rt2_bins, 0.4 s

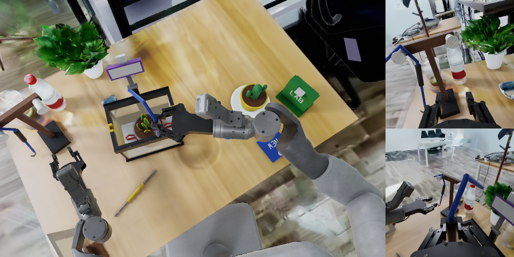R 414 129 392, 28 95 -11, 96 -27 8, 16. L 433 428 204, 92 37 -12, 35 -92 -16, 39. Camera 177 83 1025, 31 -6 -95, -18 -98 0

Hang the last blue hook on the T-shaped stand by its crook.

0 105 127 120 124 134 158 255 112 98 126 127 124 92 115
